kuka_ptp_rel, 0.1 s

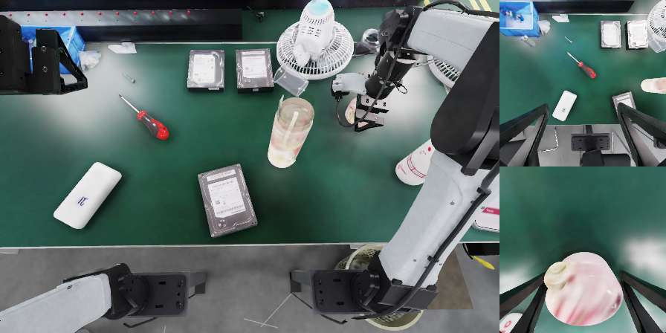R joints -9 128 99 -62 0 -84, 421 -297 16, 0 0 -100, 97 -26 0, 98. L joints 12 78 97 -84 6 11, 277 273 295, 44 -1 -90, 1 -100 1, 98. Camera 53 3 537, 38 -1 -92, -1 -100 1

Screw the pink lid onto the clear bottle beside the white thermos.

R: PTP_REL {A1 0.00, A2 0.00, A3 0.00, A4 0.00, A5 0.00, A6 0.06}
R: GRIP(93.8)
